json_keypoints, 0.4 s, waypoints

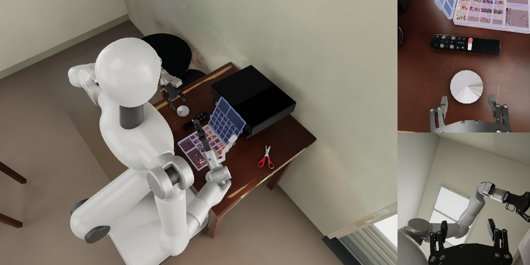R 274 11 217, 17 89 42, 39 33 -86, 70. L 332 261 50, 12 -63 -77, -98 -19 0, 70. Camera -122 -534 1284, 30 41 -86, 80 -60 0
{"right": {"points": [254.2, -96.3, 166.5, 256.8, -4.3, 255.7, 292.2, 25.5, 178.8]}, "left": {"points": [318.2, 336.7, 141.3, 287.9, 252.3, 49.7, 376.5, 269.1, 49.4]}}

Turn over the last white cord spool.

{"right": {"points": [254.2, -96.2, 166.6, 256.6, -4.4, 256.2, 292.4, 25.7, 178.6]}, "left": {"points": [319.8, 326.1, 112.3, 289.5, 241.6, 20.7, 378.5, 258.7, 20.3]}}
